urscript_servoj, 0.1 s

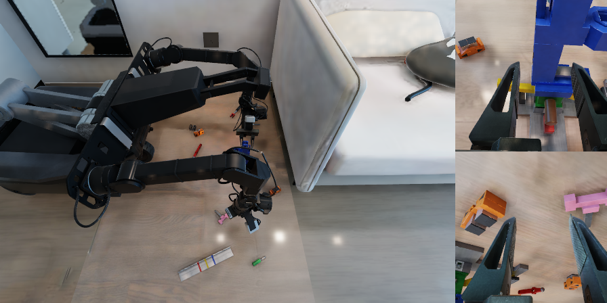R joints 4 93 -68 0 7 58, 308 -274 60, -14 20 -97, -84 -55 1, 44. L joints -24 107 -79 -24 -52 74, 351 18 145, 1 -97 -25, -100 -2 4, 41. Camera 287 -663 980, -2 61 -79, 100 5 1
servoj([0.0711, 1.6193, -1.1833, -0.0085, 0.1256, 1.0194]) # right
rq_move(143) # right
servoj([-0.4268, 1.8752, -1.3730, -0.4157, -0.9017, 1.2916]) # left
rq_move(151) # left

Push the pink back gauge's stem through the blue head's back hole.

servoj([0.1515, 1.6338, -1.2527, 0.1107, -0.0528, 0.7945]) # right
rq_move(142) # right
rq_move(152) # left
